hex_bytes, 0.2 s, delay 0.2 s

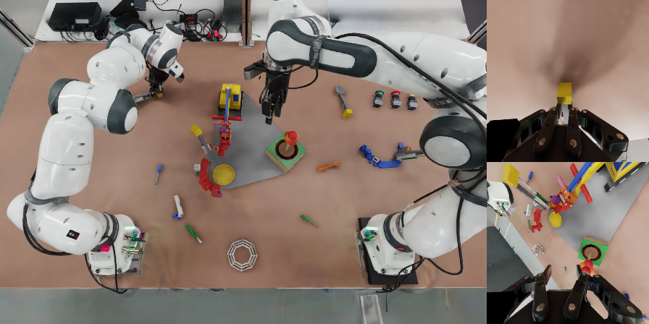R 101 767 443, -3 87 -49, 55 43 72, 56. L -443 1022 728, -49 84 -22, 41 0 -91, 16. Camera 1058, 0 94 34, 100 0 0

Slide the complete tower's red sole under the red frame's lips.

8E573F696AA48F69C9575800800800800800800FEF
